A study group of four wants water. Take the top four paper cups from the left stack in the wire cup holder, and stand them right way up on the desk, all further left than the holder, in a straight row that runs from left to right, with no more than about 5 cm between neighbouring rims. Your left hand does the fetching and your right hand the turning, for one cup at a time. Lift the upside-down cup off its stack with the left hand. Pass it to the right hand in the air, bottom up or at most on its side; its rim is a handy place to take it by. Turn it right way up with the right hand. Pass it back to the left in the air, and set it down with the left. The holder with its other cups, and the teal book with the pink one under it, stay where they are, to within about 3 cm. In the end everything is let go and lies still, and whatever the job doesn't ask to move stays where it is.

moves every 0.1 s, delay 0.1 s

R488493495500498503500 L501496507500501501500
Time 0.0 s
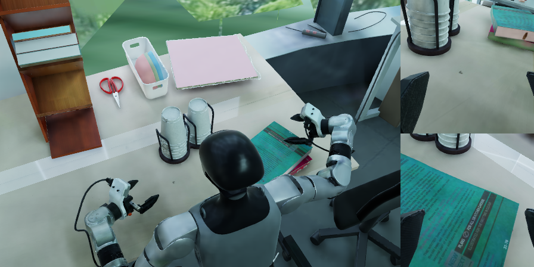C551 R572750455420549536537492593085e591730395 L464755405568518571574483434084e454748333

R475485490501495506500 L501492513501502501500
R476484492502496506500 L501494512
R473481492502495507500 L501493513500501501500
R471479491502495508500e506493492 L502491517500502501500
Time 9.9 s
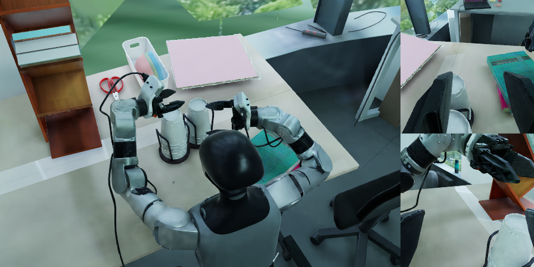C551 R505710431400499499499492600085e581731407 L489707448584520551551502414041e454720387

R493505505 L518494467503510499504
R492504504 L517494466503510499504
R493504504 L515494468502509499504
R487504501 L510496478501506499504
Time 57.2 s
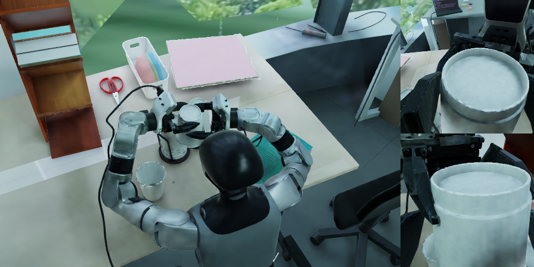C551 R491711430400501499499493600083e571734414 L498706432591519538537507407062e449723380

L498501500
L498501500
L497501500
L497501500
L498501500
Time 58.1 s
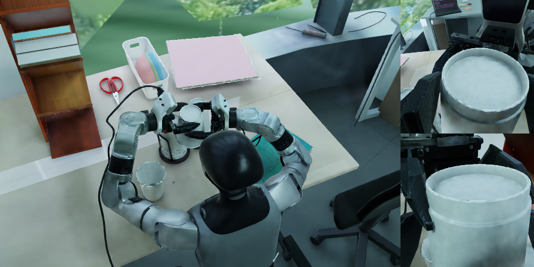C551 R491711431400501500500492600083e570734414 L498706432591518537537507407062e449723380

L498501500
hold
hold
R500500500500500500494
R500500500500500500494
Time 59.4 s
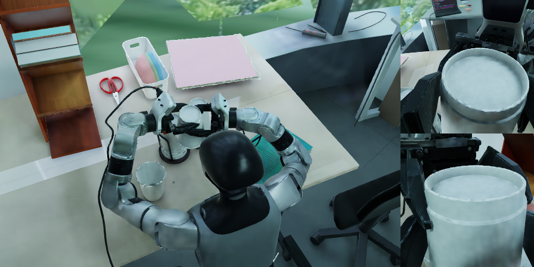C551 R491711431400501500500492600069e570734414 L498706432591518537537506407062e449724380

hold
hold
L492498499496500500523
L484495496491500499523
L473491492484500498516
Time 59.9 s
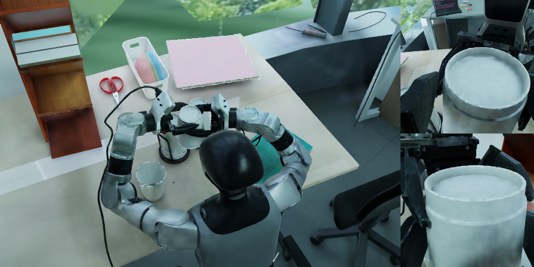C551 R491711431400501501500492600069e570734414 L495705432590519539539503408082e448722379

L471491488481501496500
L478494491485501497500
R500500500524500500500 L490498495492502498500
R500500500548500500500 L499500498497502499500
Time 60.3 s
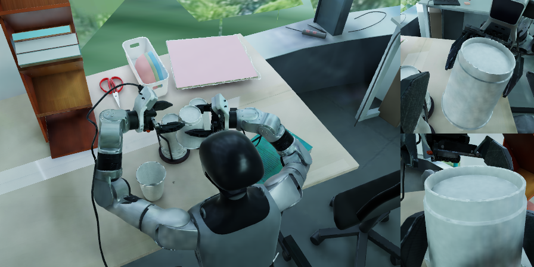C551 R491711431400500500500489599069e571734414 L487703429591522535538486409084e446716377

R499501501567501500500
R499501500571500500500
R499502498572500499500
R499503499572500499500
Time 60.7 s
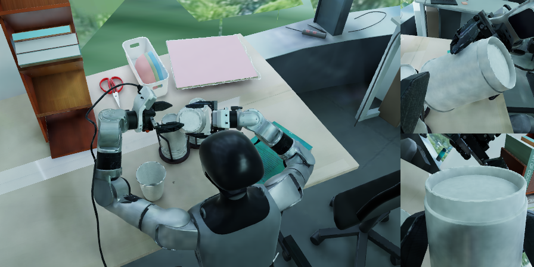C551 R491710431400499501501421562069e572734413 L487703429591522535538485409084e446716377

R499504499572500498500
R499504499571500499500
R499504499571500499500
R499505500571500499500
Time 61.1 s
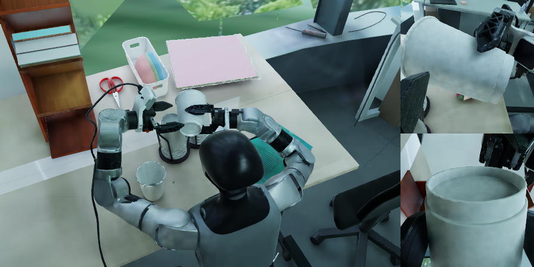C551 R491710430400499500501402483069e572734414 L487703429591522534538485409084e446715377

R499504501571501499500 Le498496496
R500505501570501499500 Le498496496
R500504502570502499500
R500502503571502499500 L502500500
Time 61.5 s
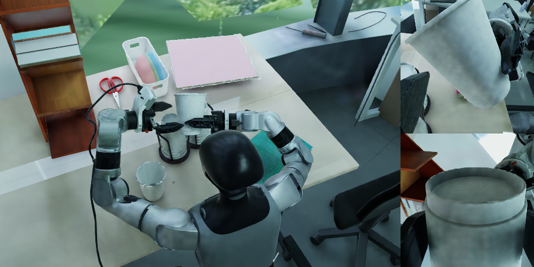C551 R491711430400499499502447415069e571733414 L487703429591523534537485408084e446715377

R500501504547503499500 L510501503
R500500504524502500500 L517503506
R500499502507501501500 L521504506
R500499503 L518503505
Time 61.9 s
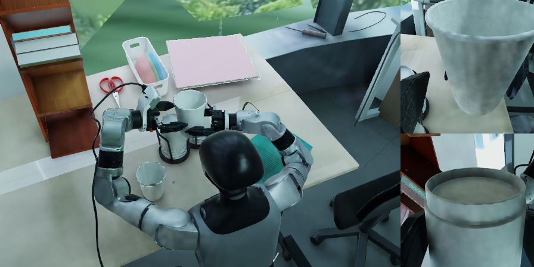C551 R491712431400501500500484401069e571734414 L491704431591523534537485408084e447715378

L514503504
L511502503
L510502502
L509502502
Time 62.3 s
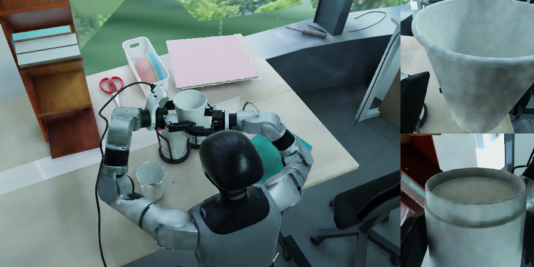C551 R491712431400501500500485401069e571734414 L495705432591523534538485409084e448716381

Re504495500 L509502501
Re505494500 L508502502
L507501501
R499500498 L505501500
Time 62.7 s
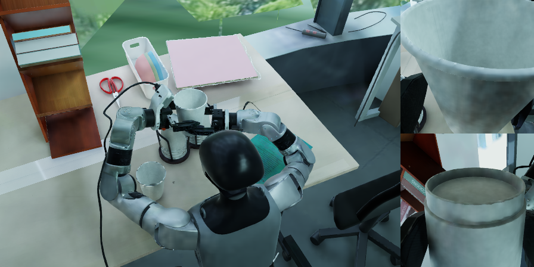C551 R491712431400500501499486401069e572733414 L497706433591523534538485408084e449717382

L502500499
L502499499
L501500499
hold
L501499499500500499494
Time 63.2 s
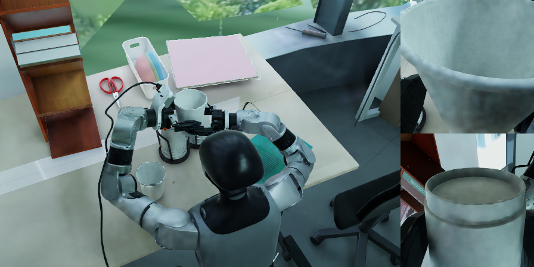C551 R491712431400500501499486401069e572733414 L498706433591523534538485408084e449717382

L501500499500500499494
L501500499500501499488
L501500499500501500488
L501500499500501500488
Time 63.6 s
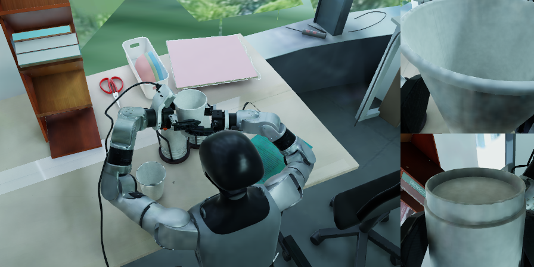C551 R491712431400500501499486401069e572733414 L498706433591523534538485409077e449717382

L501500499500500500494
L501500499500500500494
L501500499500500500494
L501500499500501500504
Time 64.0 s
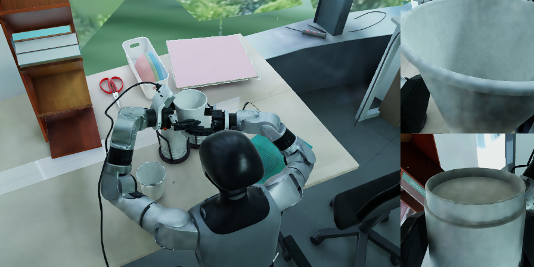C551 R491712431400500501499486401069e572732414 L498706433591523534538485409077e449717382

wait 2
R500500500500500500515 L499500499
R500500500500500500515 L498500499
R500500500500500500511 L483501499
L468501499501498500500
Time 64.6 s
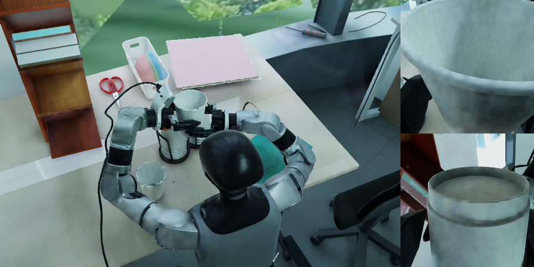C551 R491712431400500501499486401082e572732414 L497706433592523533537485408077e449717381

L465502500
L468510495501494500500
L469518490501491500500
L467520484502489501500
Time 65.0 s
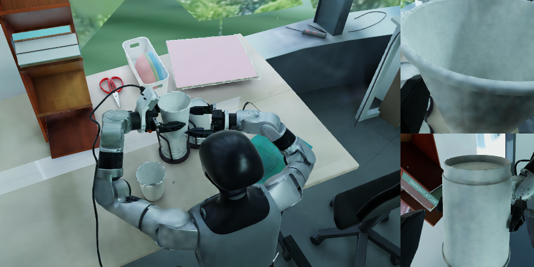C551 R491712431400500501499486401083e572732414 L484710432589524540544484412077e445718374

R500500500484500499500e502495501 L472516481505489501500
R500500500468500499500e501495502 L475516480505488501500
R500501499456499499500 L476517480505487501500
R499502498468498500500 L486506487506492501500
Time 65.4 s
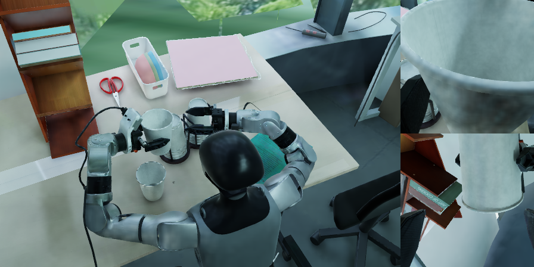C551 R491711432400501502497459409083e572731414 L473719425581525553557485419077e441725362

R499501497468498500500 L483505487506492501500
R499501498464499500500 L478508486505490501500
R500500497455499500500 L470516482504486501500
R500499498468499501500 L481505488505491502500
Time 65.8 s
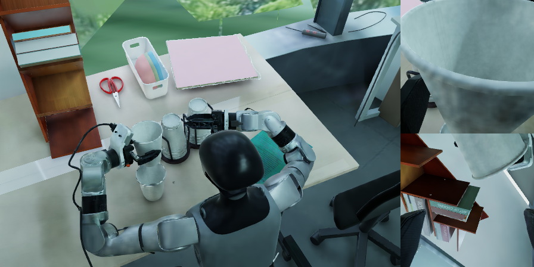C551 R491712431400502502497426432083e572731414 L465726420574524563567487427077e440729351

R500500499467499501500 L479502488506491502500
R500501500463499500500 L473505487505489503500
R500500499454499500500 L465513483504486503500
R499500499468499501500 L475505490504490504500
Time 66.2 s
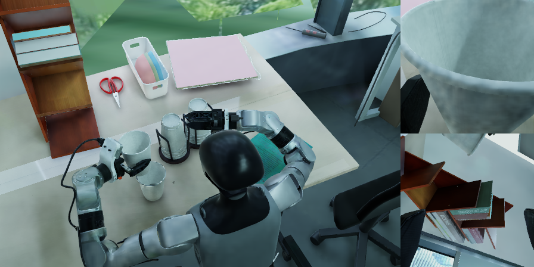C551 R491711431400502502498405468083e572732414 L457729416565522573576489436077e442732342

R499500498467499501500 L475506490504490503500
R499501498463499500500 L470511489503488502500
R500501498454499500500 L462518485502485502500
R500501498452499500500 L468523488503485503500
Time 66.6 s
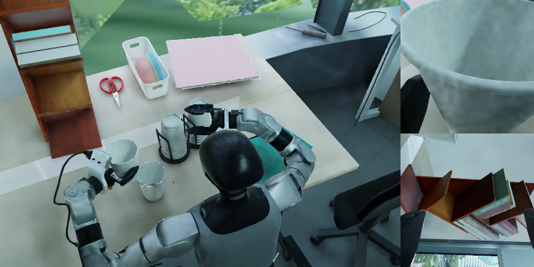C551 R491711431400501502499400510083e572733413 L448733412555520581584492446077e445735336

R500501498452499500500 L474531490503485503500
R499500498452499500500 L479536492502486503500
R500500498452499500500 L485538495501487504500
R500501498453499500500 L491541496500489504500
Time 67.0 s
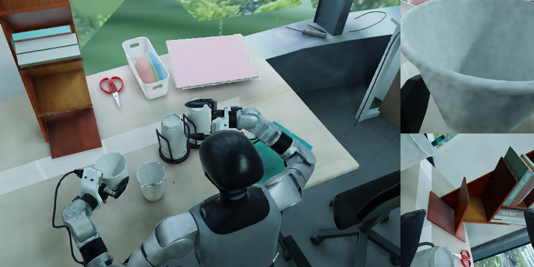C551 R491711431400502501499421562083e572734413 L440744410541517590591494459077e450742333

R500500498456499500500 L497542497500491503500
R500499499469500501500 L498531497499494503500
R500499499474500500500e493504501 L499527497499495503500
R500499499477500501500 L499524497499495502500
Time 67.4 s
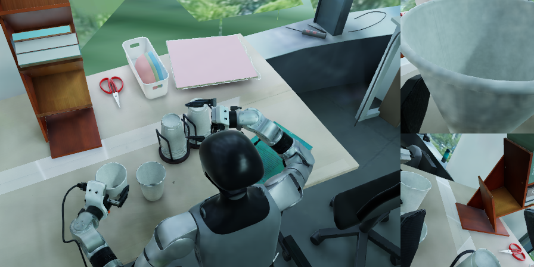C551 R491712431400502501500454589083e571734413 L440755410533516593594497467077e455748332

R500499500478500500500 L500525496499495501500
R500499500482500500500 L500521496498496501500
R500499500485500500500 L500518496498497501500
R500500501488500501500 L500515496498497501500
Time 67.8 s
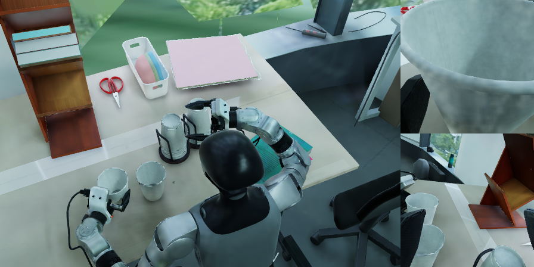C551 R491711431400502500500475597083e569735414 L440761410528516595596497472077e458751332

R500499501489500501500 L500514496499498501500
R499499500490500501500 L501513496499498501500
R499499500490501500500 L501513496
R500499500491500500500 L502511497499498501500
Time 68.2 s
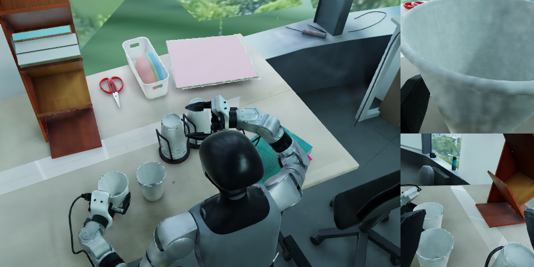C551 R491712431400502500500487599083e569735414 L439765410526516595597497474077e459752332

R500499501494500500500 L501509497
R500499501497500501500 L501505497
L501504497
L501503497
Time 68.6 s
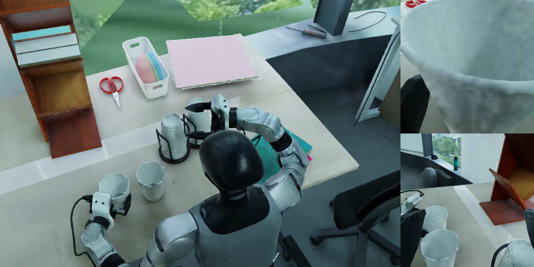C551 R491711431400502500500492600083e568735414 L439766410524516596597497476077e460753332

L501503497
L501503497
L501503497
L501503497
L501503497
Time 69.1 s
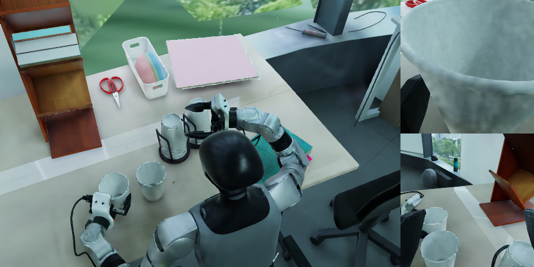C551 R491711431400501500500492600083e568736414 L439767410524516596597498476077e460753332

L502502497
L502503497
L501502497
L501502498
L502502498
L502502498
L501502498
L501502498
L502502498
R503500500 L501502497499500501514
R507500500 L501501496499501501508
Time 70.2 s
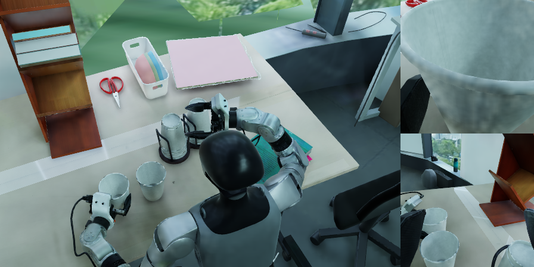C551 R491711431400501500500492600083e569736414 L439767410524516596597498476078e460752331

R509500500 L498497482499501501506
R509499499 L494492468
R507499498 L493489465500501502500
R507499498 L496472477503504505500
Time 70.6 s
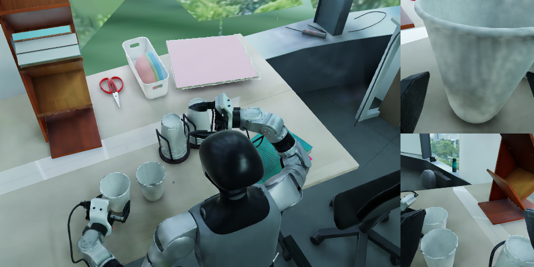C551 R494711432400501501501493600083e570736413 L437766402524519595597498476084e460750328

R507499498 L499462485503507508500
R507499499 L501455488503509510500
R505499499 L501470492502506506500
R505499499 L507473503502507505500
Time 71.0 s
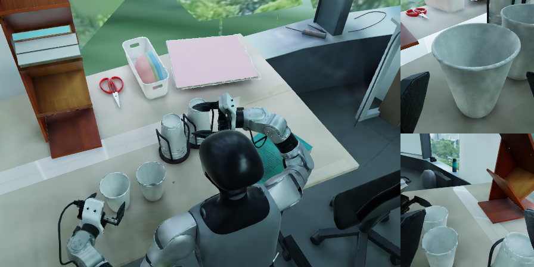C551 R496711431400501501501493600083e572736412 L437754398530519593594509468084e457745324

R506500499 L512473512501510504500
R507500499 L516468518501513506500
R507500498 L519477524500512502500
R507499498 L523487528498511499500
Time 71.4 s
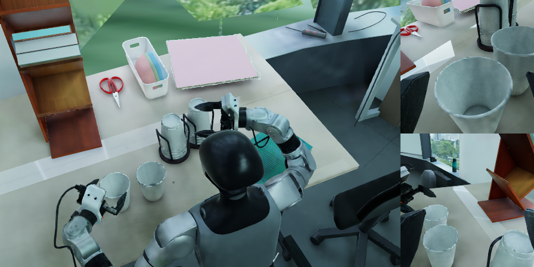C551 R498711432400501501501493600083e573736411 L441745404541519589589516456084e452742328

R507500498 L525494532496510497500
R505499499 L517499521496507498500
R505500499 L517502521496506497500
R506500499 L518502525496507497500
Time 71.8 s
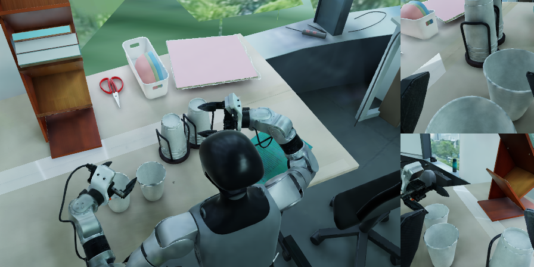C551 R500711431400500501501493600083e575736410 L449742413551520584583513446084e448741336

R507500499 L521501533496508497500
R505500499 L514504522495506497500
R505500499 L514507522495505497500
R506500499 L516506526495506497500
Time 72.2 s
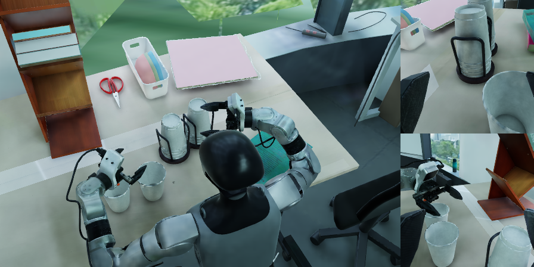C551 R502711431400500501501493600083e576736409 L455741423559520578579509439084e446741346

R507500499 L520503533496508497500
R505500499 L513506522495505498500
R505500499 L513508522495505498500
R506500499 L516505526496507499500
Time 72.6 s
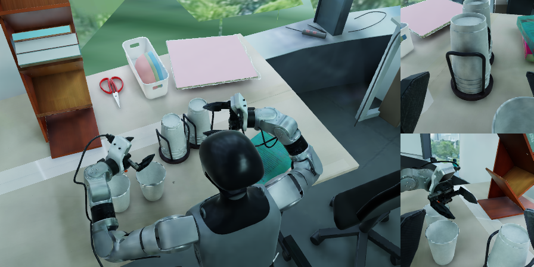C551 R504711431400500501501493600083e577736409 L461741433565520573574505433084e446740358

R506500499 L520502532496508498500
R505500499 L513505523496506499500
R504500499 L510506518496505499500
R504501499 L509504517497504499500
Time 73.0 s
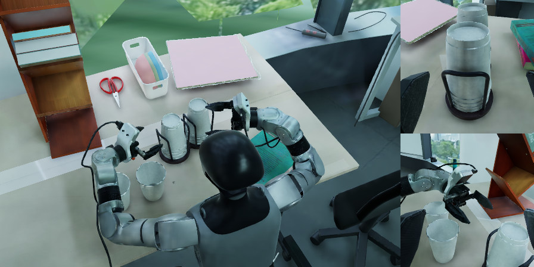C551 R505711431400500501501493600083e578736408 L467741442572520567568501427084e448738368

R504501499 L511501517498504499500
R503501499 L508502514498503500500
R503500499 L507501511499503500500
R502500499 L506500509
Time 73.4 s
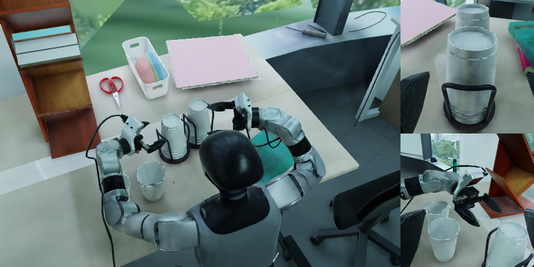C551 R506711431400500501501492600083e579736407 L470741448575521563565498424084e450736375

R502501499 L506499508500503500500
R502501499 L505499507
R502501499 L505499507500503500500
L505499507
